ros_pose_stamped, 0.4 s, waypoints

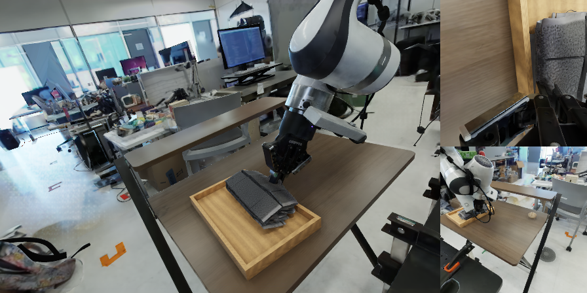R 585 126 45, 11 52 -84, 18 82 54, 10. Camera 279 424 348, 80 -45 -40, -56 -80 -21
pose: {position: {x: 0.5845, y: 0.1261, z: 0.0450}, orientation: {x: 0.104, y: 0.955, z: 0.278, w: 0.029}}
gripper: {position: 0.0097}

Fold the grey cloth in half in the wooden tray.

pose: {position: {x: 0.5845, y: 0.1260, z: 0.0450}, orientation: {x: 0.104, y: 0.955, z: 0.275, w: 0.028}}
gripper: {position: 0.0284}
